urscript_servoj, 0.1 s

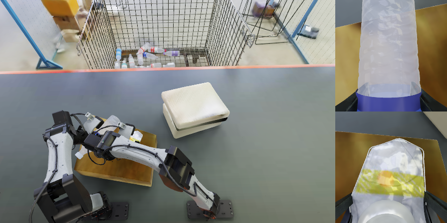R joints 67 123 114 -78 35 81, 255 127 144, 54 -18 -82, -26 -96 4, 79. L joints 24 78 62 -58 29 54, 288 270 154, 42 -34 -84, -57 -82 5, 48. Camera -105 -38 930, 57 -1 -82, -2 -100 0
servoj([1.1682, 2.1555, 1.9959, -1.3571, 0.6045, 1.4071]) # right
rq_move(49) # right
servoj([0.4189, 1.3592, 1.0889, -1.0155, 0.5081, 0.9370]) # left
rq_move(130) # left

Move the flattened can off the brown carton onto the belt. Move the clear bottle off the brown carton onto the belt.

servoj([1.1607, 2.1545, 2.0230, -1.3647, 0.5975, 1.3988]) # right
rq_move(155) # right
servoj([0.4241, 1.3448, 1.1259, -1.0262, 0.5130, 0.9415]) # left
rq_move(246) # left
